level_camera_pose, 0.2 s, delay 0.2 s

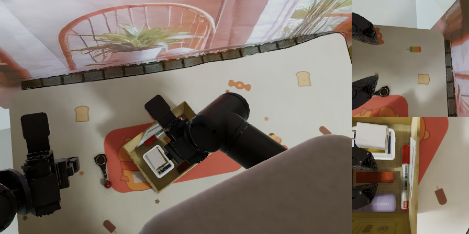R 4 1007 177, -9 99 13, 77 -1 64, 23. L -290 870 115, -23 93 30, 97 18 19, 60. Camera 1028, 0 97 25, 100 0 0
R501752294491599513577499564023 L427718279477593530597518519060

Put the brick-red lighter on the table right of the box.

R501749295490598515577498564016 L428718279477593530597518519060
